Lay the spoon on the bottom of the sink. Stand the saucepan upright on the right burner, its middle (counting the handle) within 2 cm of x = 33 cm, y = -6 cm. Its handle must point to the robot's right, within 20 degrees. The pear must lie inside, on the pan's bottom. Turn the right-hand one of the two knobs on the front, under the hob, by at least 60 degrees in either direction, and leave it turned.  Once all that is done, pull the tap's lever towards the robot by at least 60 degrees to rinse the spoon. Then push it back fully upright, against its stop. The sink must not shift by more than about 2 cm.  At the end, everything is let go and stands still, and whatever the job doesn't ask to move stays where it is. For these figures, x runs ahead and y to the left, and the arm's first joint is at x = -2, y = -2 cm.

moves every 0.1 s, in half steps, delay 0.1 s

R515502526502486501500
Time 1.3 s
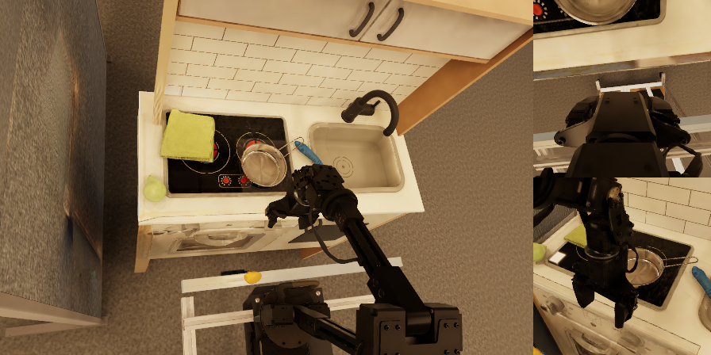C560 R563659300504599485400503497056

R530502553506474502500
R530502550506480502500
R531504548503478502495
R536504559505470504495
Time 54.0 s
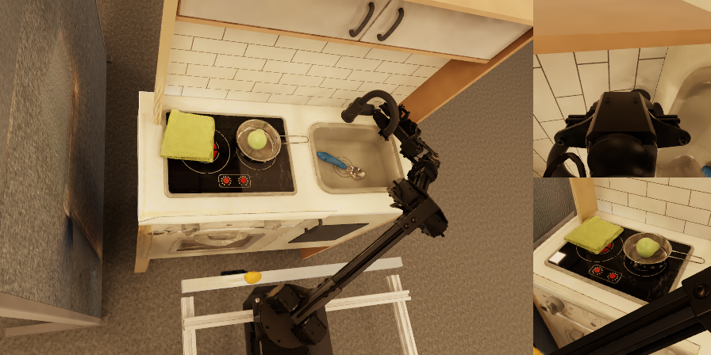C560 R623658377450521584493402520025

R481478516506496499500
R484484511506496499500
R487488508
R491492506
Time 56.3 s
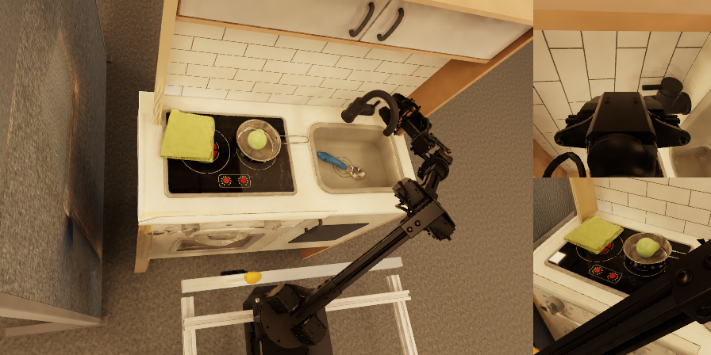C560 R621647374444516581491401513041

R549512464494510501515
R552514464494512501509
R553512462493512500500
R552510464493512500500
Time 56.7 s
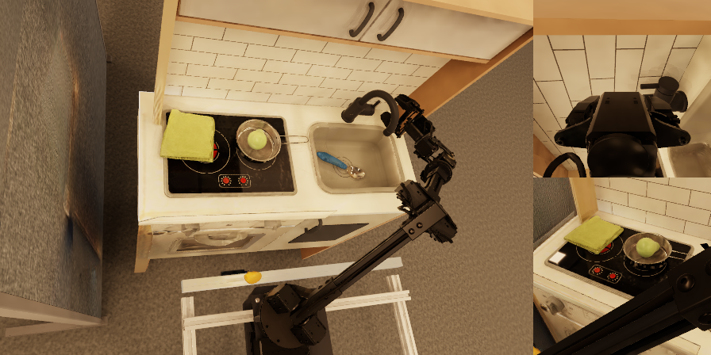C560 R622647372444516581491401513055

R551510466494510501500
R548512466494510501500
R544516471494512501500
R542520471494512501500
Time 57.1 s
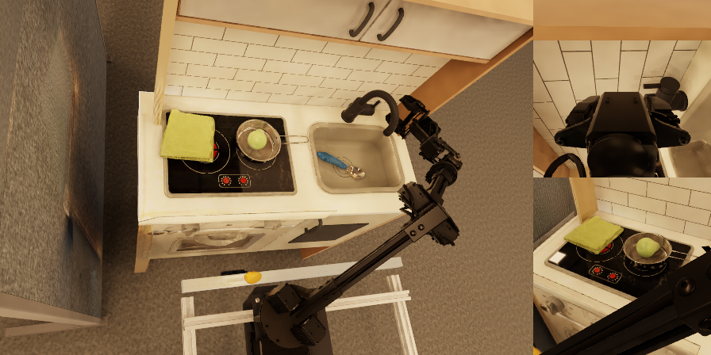C560 R624645371444516581490401513055

R540520473494512501500
R540520473494512501500
R543518472494512501500
R532516477494508501500
R518512486
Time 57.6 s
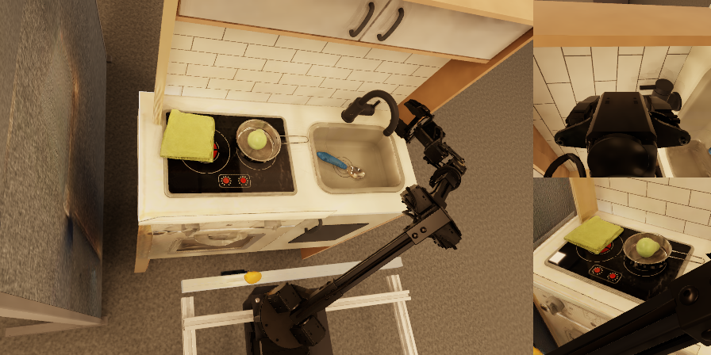C560 R629646368447517583490402514055

R506508495
hold
hold
hold
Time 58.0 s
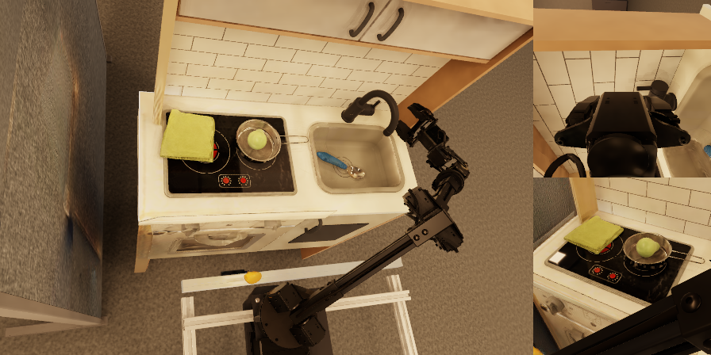C560 R629646367447518583490402515055

hold
hold
hold
hold
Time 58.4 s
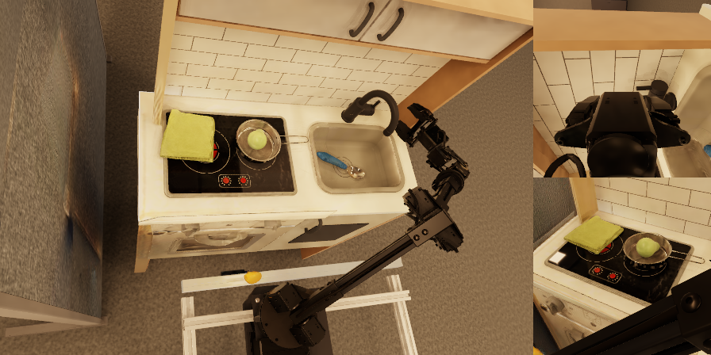C560 R629646367447518583490402515055

hold
hold
hold
hold
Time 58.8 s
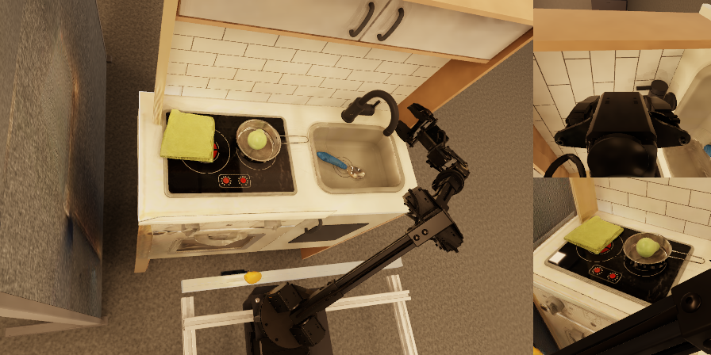C560 R629646367447518583490402515055

hold
hold
hold
hold
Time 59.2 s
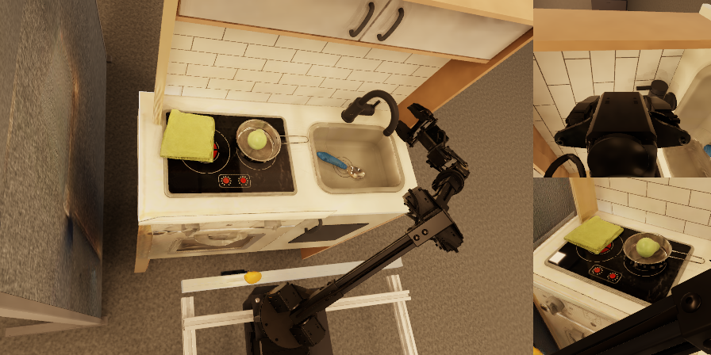C560 R629646367447518583490402515055

done
